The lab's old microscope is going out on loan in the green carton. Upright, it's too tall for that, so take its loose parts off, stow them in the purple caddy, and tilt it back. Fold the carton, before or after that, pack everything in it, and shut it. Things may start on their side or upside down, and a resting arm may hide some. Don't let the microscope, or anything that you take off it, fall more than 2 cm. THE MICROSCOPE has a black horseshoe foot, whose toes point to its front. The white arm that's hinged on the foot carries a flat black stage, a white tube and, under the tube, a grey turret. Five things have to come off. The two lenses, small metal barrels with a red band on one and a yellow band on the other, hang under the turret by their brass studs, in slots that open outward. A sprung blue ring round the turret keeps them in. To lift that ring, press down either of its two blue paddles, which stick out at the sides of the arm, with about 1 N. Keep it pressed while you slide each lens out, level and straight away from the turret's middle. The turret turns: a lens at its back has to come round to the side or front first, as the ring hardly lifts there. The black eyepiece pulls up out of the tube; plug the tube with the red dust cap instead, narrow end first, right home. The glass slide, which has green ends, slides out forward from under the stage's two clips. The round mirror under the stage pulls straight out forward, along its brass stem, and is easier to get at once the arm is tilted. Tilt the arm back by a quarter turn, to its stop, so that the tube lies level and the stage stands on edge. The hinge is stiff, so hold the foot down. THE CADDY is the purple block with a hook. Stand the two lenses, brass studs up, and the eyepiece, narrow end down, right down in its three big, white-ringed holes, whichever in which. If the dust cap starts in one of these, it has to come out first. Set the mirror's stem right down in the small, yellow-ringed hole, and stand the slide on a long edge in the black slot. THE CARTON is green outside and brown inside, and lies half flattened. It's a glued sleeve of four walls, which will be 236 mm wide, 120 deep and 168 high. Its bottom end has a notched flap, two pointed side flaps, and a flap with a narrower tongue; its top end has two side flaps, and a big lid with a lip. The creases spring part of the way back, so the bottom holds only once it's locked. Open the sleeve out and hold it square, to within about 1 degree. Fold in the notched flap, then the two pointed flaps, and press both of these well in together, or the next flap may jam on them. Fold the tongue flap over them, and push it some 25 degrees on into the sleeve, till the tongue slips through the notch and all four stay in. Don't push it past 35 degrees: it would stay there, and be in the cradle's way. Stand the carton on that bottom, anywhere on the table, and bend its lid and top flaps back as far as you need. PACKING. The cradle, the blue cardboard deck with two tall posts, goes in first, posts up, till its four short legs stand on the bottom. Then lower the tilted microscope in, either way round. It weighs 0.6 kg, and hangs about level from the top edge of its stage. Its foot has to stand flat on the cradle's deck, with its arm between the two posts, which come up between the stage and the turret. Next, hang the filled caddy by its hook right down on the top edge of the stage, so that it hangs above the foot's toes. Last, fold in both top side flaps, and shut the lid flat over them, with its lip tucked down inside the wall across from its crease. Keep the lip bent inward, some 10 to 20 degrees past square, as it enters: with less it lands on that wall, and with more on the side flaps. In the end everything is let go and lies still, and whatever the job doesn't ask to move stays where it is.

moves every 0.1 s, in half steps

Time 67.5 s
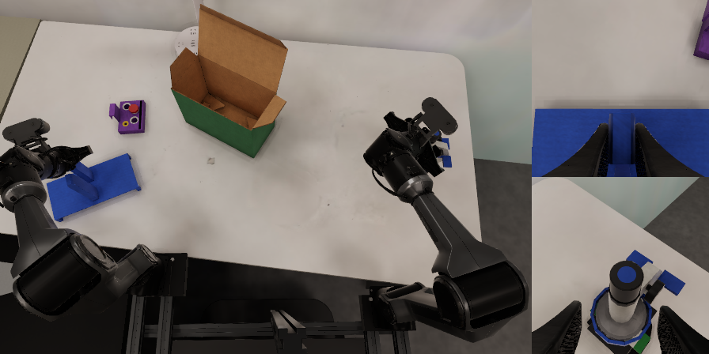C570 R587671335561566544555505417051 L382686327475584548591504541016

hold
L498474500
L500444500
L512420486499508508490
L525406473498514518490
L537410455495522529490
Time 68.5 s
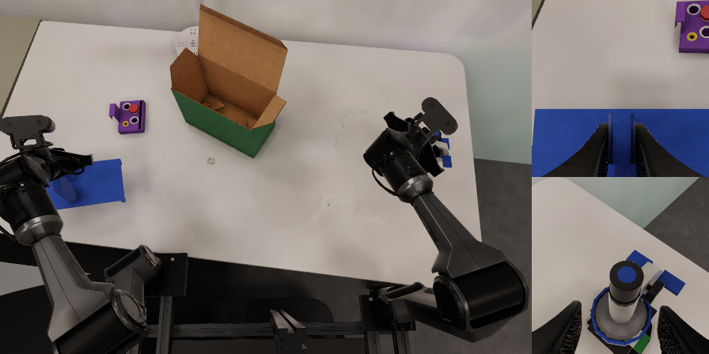C570 R587671335561566544555505417051 L391665317464575556593529522016

L539450425495524539490
L545438456500526534490
L549426486503528526490
L552420532507528509490
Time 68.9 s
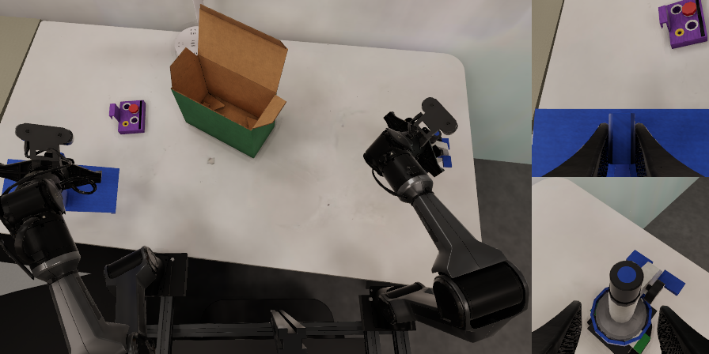C570 R587671335561566544555505417051 L399656313462567563589545506016

L550414565512524497490
L549424573511518489490
L546444569506514485490
L547456561506512483490
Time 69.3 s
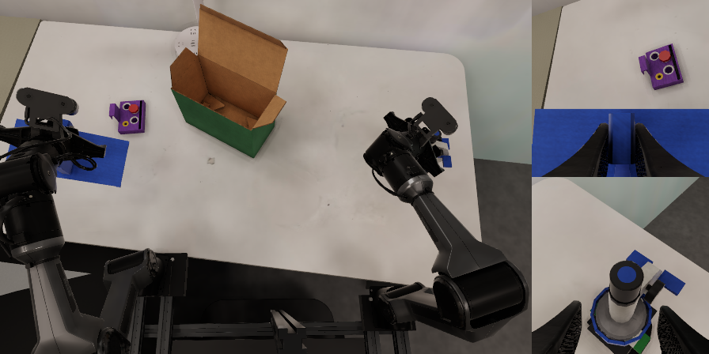C570 R587671335561566544555505417051 L406645325472564571590542497016

L533468536503508488490
L536468536503508488490
L545468543503510488490
L554460552504512485490
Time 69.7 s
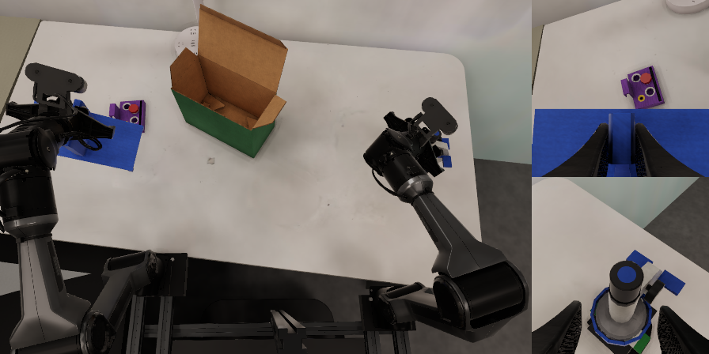C570 R587671335561566544555505417051 L413641334481565574592537491016

L538468536503508488490
L540472533503508488490
L549472537501510488490
L560466545502512486490
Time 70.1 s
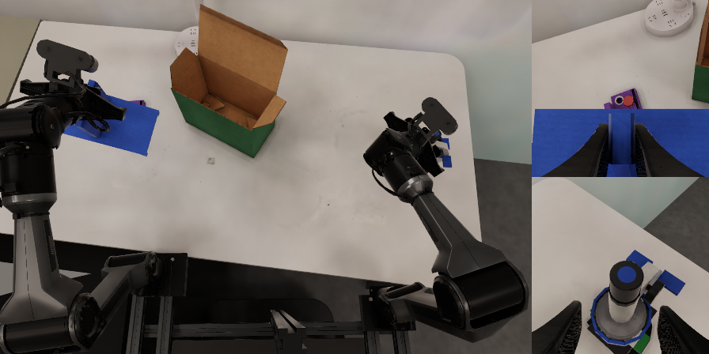C570 R587671335561566544555505417051 L420637342490565576593532484016

L544472529501508488490
L547474527501508488490
L556474530500508486490
L567472538500510486490
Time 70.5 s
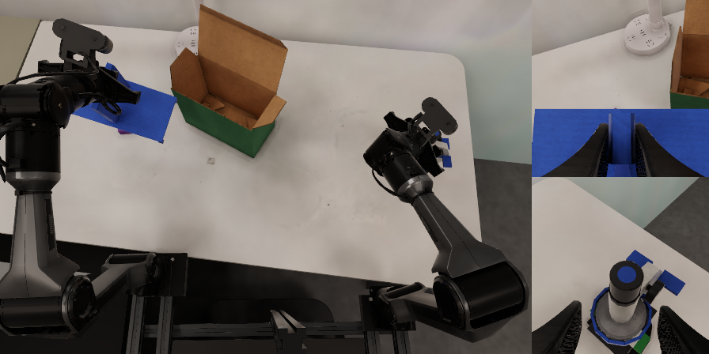C570 R587671335561566544555505417051 L429634350499564577594527478016

L549476524501508488490
L551478522499508488490
L559478525499510488490
L572474530498512486490
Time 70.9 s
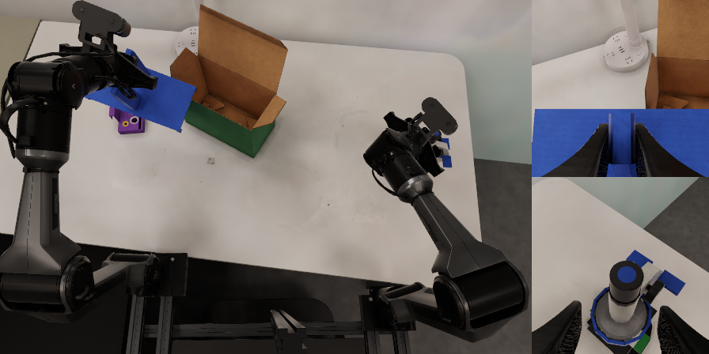C570 R587671335561566544555505417051 L438632356508564576593522472016

L552480518499508488490
L554482516499508488490
L564480517499510488490
L577478521498512486490
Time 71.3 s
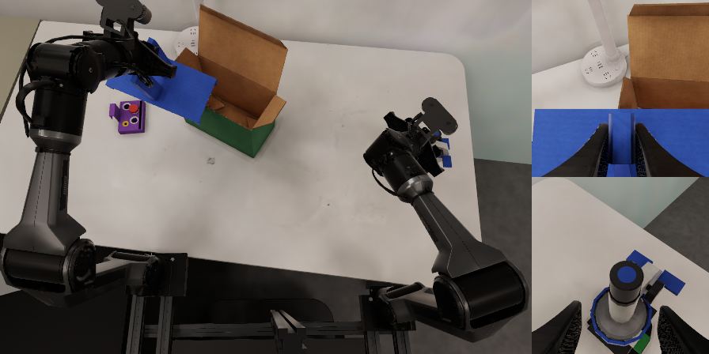C570 R587671335561566544555505417051 L449631361516564575592517466016

L556482512499508488490
L556484510497508488490
L563482509497508488490
L574480511497510488490
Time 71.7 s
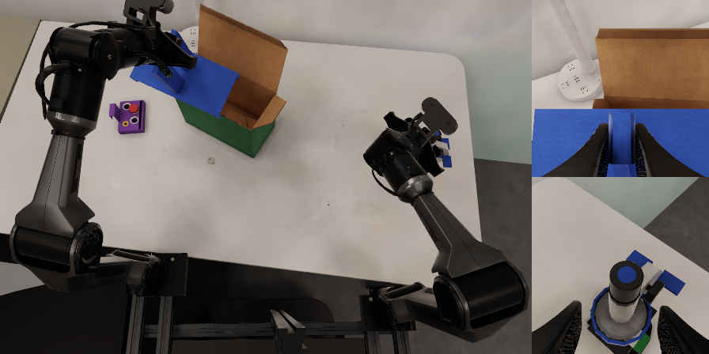C570 R587671335561566544555505417051 L460630365524563574591512460016

L557484505497508490490
L548486500497506490490
L542486497497506492490
L540484495497506492490
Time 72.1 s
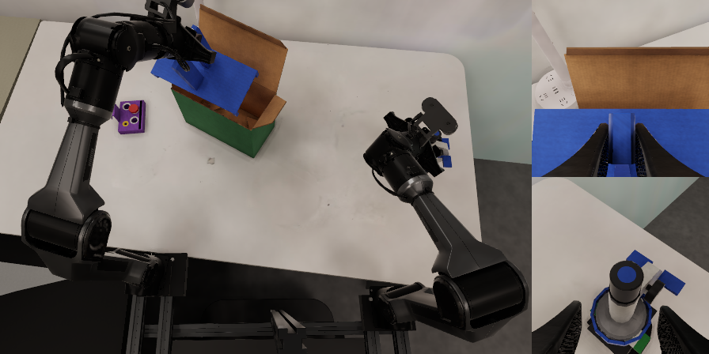C570 R587671335561566544555505417051 L468630367530563571589508455016

L534486494497504492490
L527486493497504494490
L521486493
L517486492500502496490
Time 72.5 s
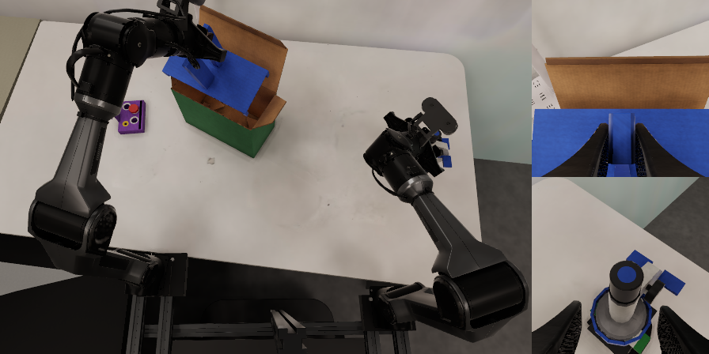C570 R587671335561566544555505417051 L473630368533563570588506453016

L515486492
L513486492499502494490
L515484494499502494490
L509482495
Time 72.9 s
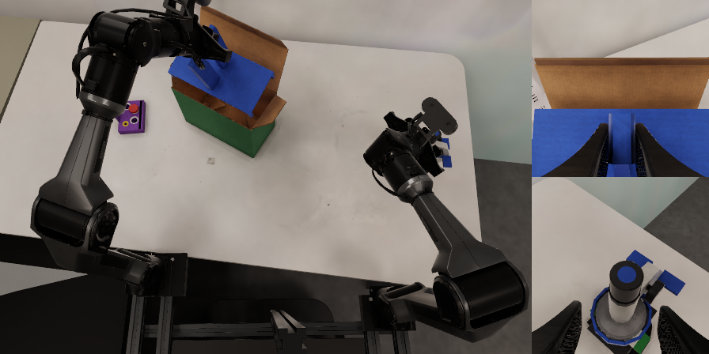C570 R587671335561566544555505417051 L476631368535564569587505451016

L505482493
L501482492
L499482490
L499482490
L497482492
L497482492
L497482492
L497482490
L497482490
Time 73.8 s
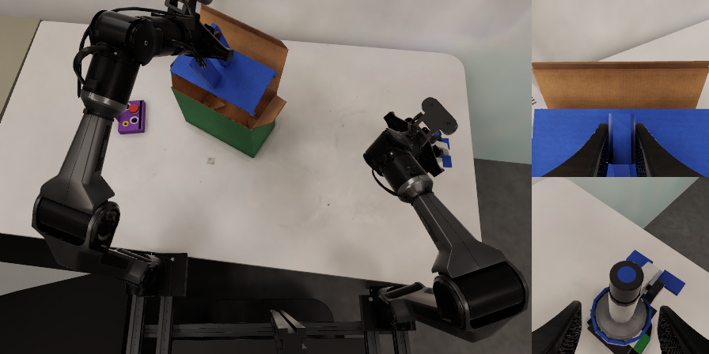C570 R587671335561566544555505417051 L477630368536563569587505451016

L497486492
L497488492
L497488492
L497488490
L497490490
L497490492
L497490492
L497490492
L497490490
L497490490
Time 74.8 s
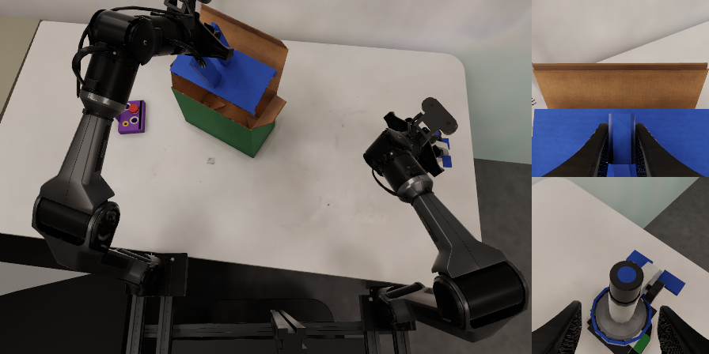C570 R587671335561566544555505417051 L477630368536563569587504451016

L497492492
L497492494
L497490494
L497490494
L497492494
